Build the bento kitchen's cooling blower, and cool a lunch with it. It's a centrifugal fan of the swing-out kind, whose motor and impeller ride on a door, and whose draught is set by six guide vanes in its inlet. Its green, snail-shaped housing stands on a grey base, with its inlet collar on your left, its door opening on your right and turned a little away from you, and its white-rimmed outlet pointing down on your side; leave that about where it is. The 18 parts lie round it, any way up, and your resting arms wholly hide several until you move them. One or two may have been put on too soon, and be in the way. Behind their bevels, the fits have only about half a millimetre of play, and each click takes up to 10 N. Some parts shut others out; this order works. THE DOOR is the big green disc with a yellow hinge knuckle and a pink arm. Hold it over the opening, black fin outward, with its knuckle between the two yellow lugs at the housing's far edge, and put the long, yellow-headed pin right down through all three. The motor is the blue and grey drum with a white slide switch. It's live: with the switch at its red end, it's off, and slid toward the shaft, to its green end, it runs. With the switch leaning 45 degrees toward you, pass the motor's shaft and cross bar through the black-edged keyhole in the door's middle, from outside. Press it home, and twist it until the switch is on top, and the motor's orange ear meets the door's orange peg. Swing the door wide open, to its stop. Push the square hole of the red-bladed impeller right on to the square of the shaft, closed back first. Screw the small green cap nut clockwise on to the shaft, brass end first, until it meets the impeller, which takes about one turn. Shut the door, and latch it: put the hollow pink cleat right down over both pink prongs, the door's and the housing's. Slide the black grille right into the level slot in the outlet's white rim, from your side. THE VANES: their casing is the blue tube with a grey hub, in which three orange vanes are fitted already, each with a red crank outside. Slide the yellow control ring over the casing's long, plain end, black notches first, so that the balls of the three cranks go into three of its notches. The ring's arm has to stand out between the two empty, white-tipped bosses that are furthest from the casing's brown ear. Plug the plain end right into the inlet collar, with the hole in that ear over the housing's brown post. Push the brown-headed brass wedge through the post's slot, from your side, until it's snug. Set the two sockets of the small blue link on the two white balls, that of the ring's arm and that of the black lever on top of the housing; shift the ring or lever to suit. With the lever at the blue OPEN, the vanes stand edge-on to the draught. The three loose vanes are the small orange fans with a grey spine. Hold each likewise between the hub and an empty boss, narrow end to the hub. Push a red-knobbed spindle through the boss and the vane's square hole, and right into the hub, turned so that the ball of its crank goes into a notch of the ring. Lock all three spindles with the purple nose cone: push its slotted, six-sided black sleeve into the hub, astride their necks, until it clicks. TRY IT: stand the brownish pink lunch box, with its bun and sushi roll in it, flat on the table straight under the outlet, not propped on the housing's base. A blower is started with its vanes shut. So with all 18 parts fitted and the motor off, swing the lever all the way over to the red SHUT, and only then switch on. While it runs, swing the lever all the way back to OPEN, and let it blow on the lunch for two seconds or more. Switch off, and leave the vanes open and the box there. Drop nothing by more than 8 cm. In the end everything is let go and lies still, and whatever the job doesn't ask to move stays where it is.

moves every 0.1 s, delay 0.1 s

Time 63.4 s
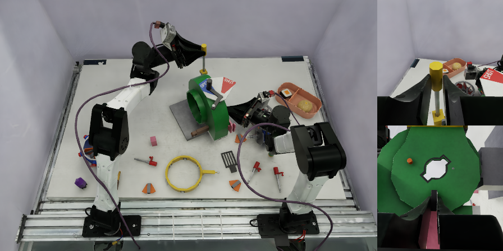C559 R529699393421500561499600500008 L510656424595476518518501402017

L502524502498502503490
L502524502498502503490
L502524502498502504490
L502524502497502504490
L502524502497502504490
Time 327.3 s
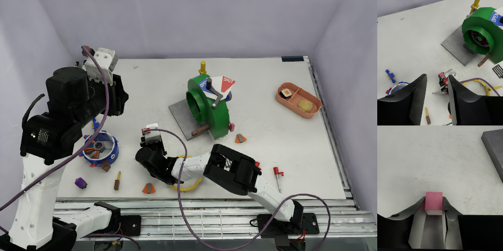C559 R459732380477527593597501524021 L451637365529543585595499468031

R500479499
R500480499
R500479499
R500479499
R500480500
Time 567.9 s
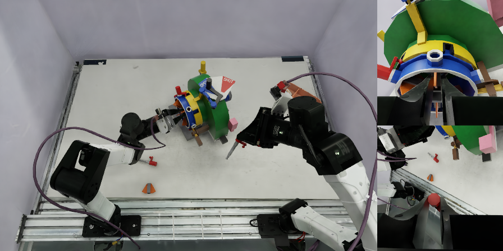C559 R532661346436551558574561528016 L495690384591490540539549422011

R471463551540501499490
R470464549539503499490
R470465547539505499490
R470463545540507500490
R470463542540509500490
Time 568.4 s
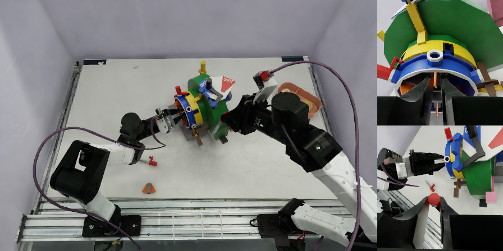C559 R521653358435530570574544550015 L495690384591490540539549422011

R471466538540511500490
R474466533539514501490
R478472527538517501490
R482478523536519501490
R487492517531519499490
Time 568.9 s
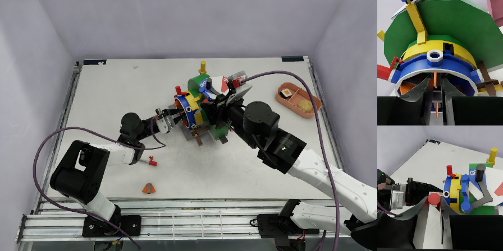C559 R507651366441507580580519557015 L495690384591490540539549422011

R493499513526518499490
R499502510521517500490
R504494508516513502490
R506493508511509503490
R505494507508506504490
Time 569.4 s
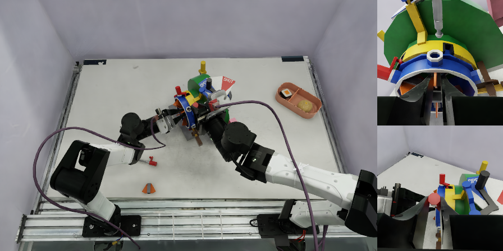C559 R501657369452493587587502548015 L495690384591490540539549422011

R502501505506504503490
R500507505504503501490
R500509504503502500490
R500506504503501501490
R500506503503501501490
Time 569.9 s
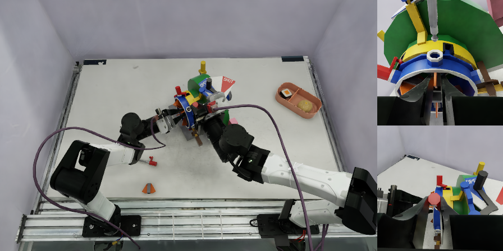C559 R501659370454491588589500546016 L495690384591490540539549422011

R499506503503501501490
R499506503503501501490
R500503503503501501490
R501501502504501502490
R501498502504501502490
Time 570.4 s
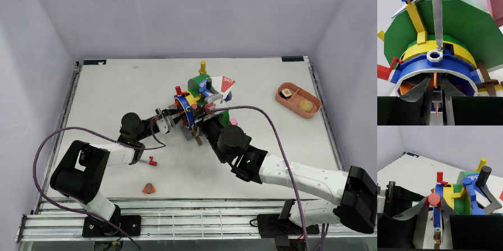C559 R500661370454492589589500546016 L495690384591490540539549422011

R502498502504501502490
R501498502504501502490
R501498502504501502490
R501497502503500502490
R501496501503500502490
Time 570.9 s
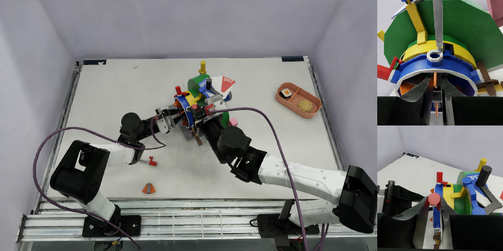C559 R500662371454491588589499546016 L495690384591490540539549422011

R502494501502500502490
R502495501
R501497501
R501498501
hold
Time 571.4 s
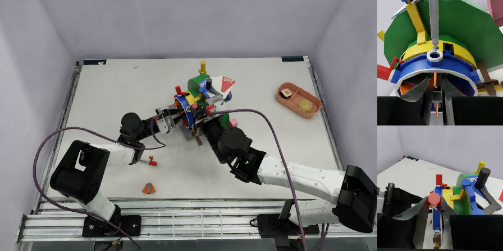C559 R501661371455489588589499546016 L495690384591490540539549422011

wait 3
R501500500501499499490
R500501501
R500502502
R499503501
R499504501
R498505501
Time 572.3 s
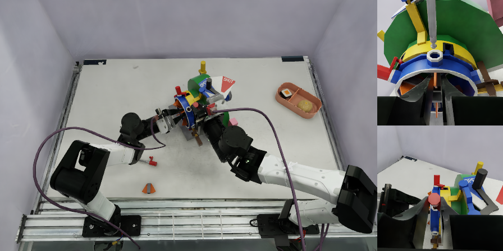C559 R501661372455489589589499545016 L495690384591490540539549422011

R498505500
R497504500
R497504499
R497505499
R497505499
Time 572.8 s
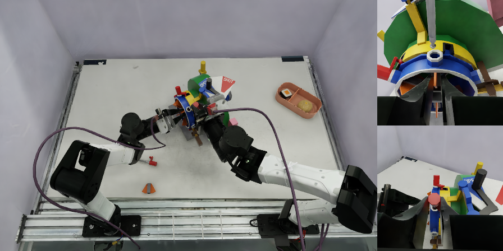C559 R502661372455488589589499545016 L495690384591490540539549422011

R497505500
R498503500
R498502500
hold
hold
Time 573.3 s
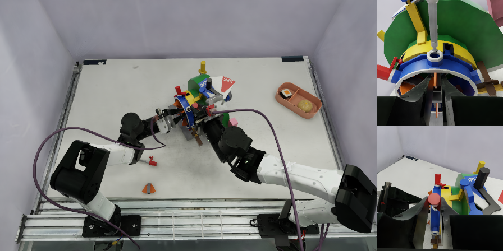C559 R501662372454488588589498546016 L495690384591490540539549422011

hold
R499501500500499499490
R498501500
R498502500501498500490
R499503501
R499504503
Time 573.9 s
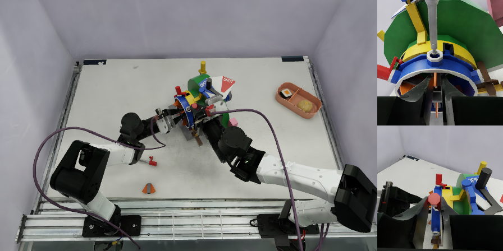C559 R500663372453488587588498547016 L495690384591490540539549422011

R499504504
R499505505
R500506504500500500490
R500504503
R501501502
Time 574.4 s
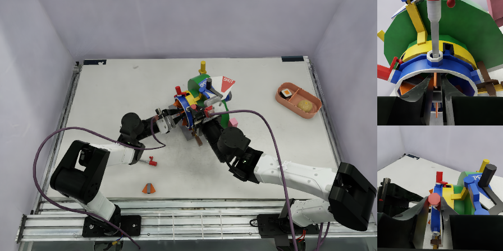C559 R500666373452489587588497548016 L495690384591490540539549422011

R501498501
R501498501
R501499501
R501499501
hold
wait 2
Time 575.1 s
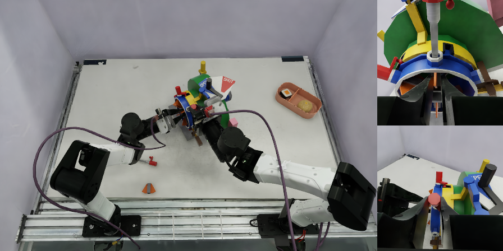C559 R500666374452488587588497548015 L495690384591490540539549422011

hold
R501500501
R501501502499502501490
R500502502
R500503502
R499503502499502502490
R499501501499502502490
R499502502499502502490
R499503502499502502490
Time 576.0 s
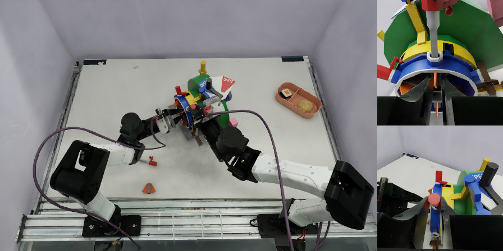C559 R499667374453489587588497547015 L495690384591490540539549422011

R499505503
R499507503
R500505502
R501502501
hold
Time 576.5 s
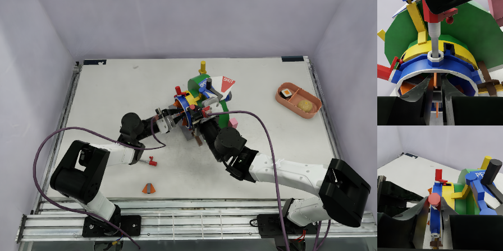C559 R499669375453488588588497547015 L494690384591490540540549422011

hold
hold
R501501501
R501502502
R501503502
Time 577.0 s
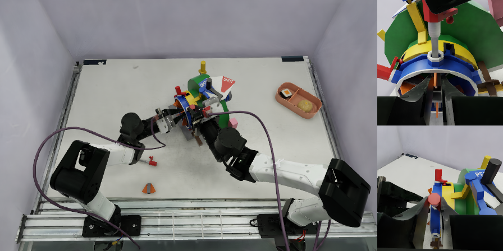C559 R499669375454488588589498546016 L494690384591490540540549422011

R500504503500501501490
R500504503
R500504503
R500503503
R499503503
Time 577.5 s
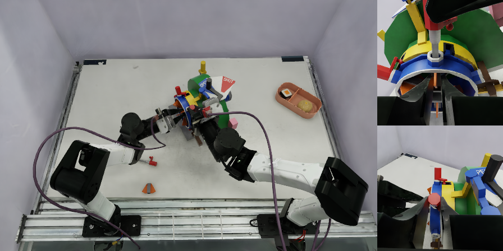C559 R499670376454488588589499546015 L495690384591490540540549422011

R499505504
R499506504
R499506504
R499507504500501499490
R499506503
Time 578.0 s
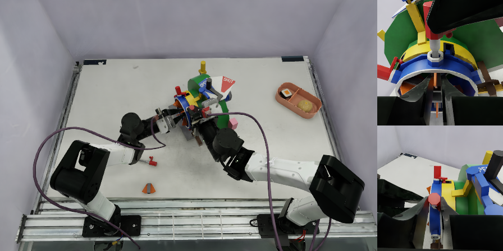C559 R498672377455488589589500545016 L495690384591490540540549422011

R500504502
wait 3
R501500501
R500501502
R500502502
R500503503
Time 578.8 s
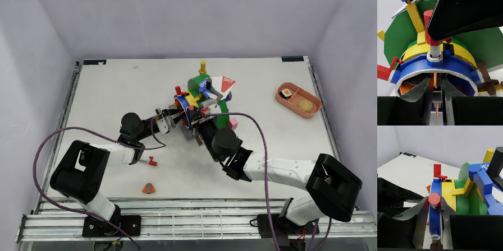C559 R498674378455488589589500545016 L495690384591490540539549422011

R500504503
R499504503501500500490
R499504503
R499504503
R499504503
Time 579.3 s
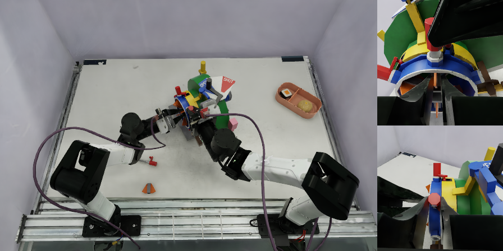C559 R497675379456488589589500545016 L495690384591490540539549422011

R499504503
R499505503
R499506503
R499506503
R499505503
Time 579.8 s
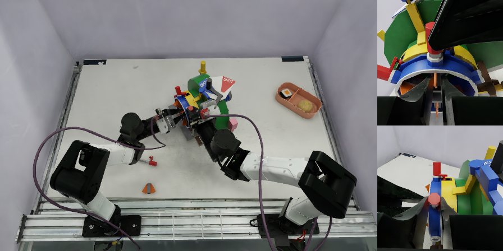C559 R497676379456487589590501544015 L495690384591490540539549422011

R499504503
R499504503
R500504503
R500504502
R500503502
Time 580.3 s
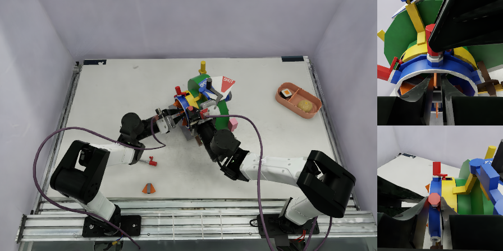C559 R497677379456487589590500545015 L495690384591490540539549422011

hold
hold
hold
L500500500500501500514
L500500500500501500507
L500500500500500500506
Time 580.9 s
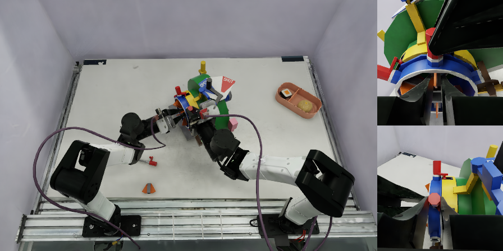C559 R497677380455487589589500545015 L495690384591490540539549422016

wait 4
L500499500
L501499499500501500500
R500500500500500499514 L491500494
R500500500500500499510 L482500488
R500502500499501499509 L471503485497500500500
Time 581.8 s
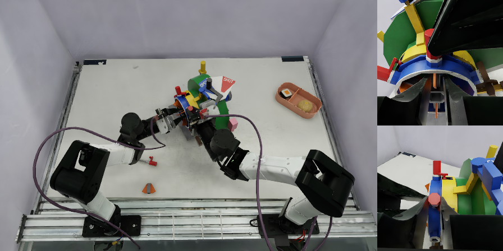C559 R497678380455488589589499545021 L495689383592489538538550422018

R500501500 L463509482494499500500
R502492495499500500500 L462507491486494497500
R504484490 L465504497480490495500
R503476483499498499500 L471496504476486492500
R501469476499497498500 L473495509472483490500
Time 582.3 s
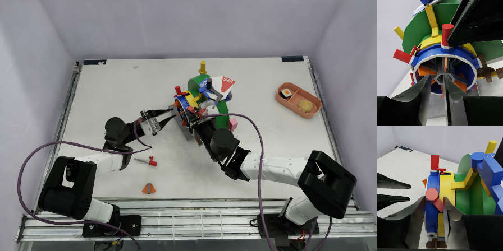C559 R498679379456492589590497544025 L483684380589487543544546423018

R488478470498492494500 L475497514470481489500
R476487465497487490500 L476498518469480489500
R476497472496488490500 L480500518474483491500
R473509472495486487500 L480495517476482490505
R470511470495484487500 L479493515476481489505
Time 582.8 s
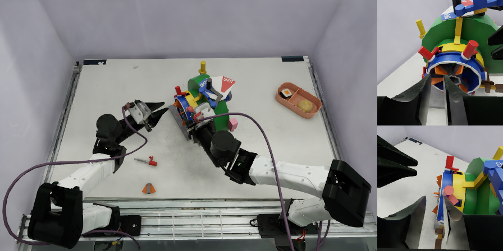C559 R495675370448500585585490552025 L477676381579488560561522424019

R474504475497486491500 L482496513479484491500
R471507472496484491506 L480490509480483489500
R470513472495483489506 L479488506479481488500
R466520469494481486508 L475486502477479486500
R464525468493479485500 L472480498478477484500
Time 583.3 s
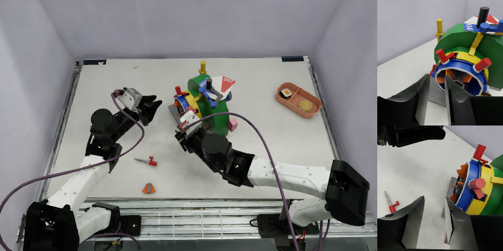C559 R488680362436514576573481565031 L470668384566492575575500434023

R465530469491478484507 L471481492478477483505
R468531472490479484505 L469486489477477483505
R470531475489480484507 L467492485477477483500
R472531475488480484500 L465495482478477483500
R478522479491484489500 L474505487482483488500
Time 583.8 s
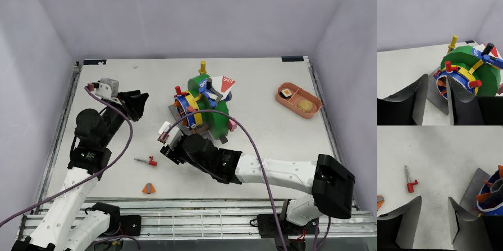C559 R478693354427538557552476582040 L460653378544493590586475456027

R481521480490486489505 L474506485484484488500
R482521481490486489505 L473504483485484488500
R482516484491488492500 L476505485486486489500
R482521483490487490500 L476495481491486489500
R484525480488487488500 L476490478495487490500
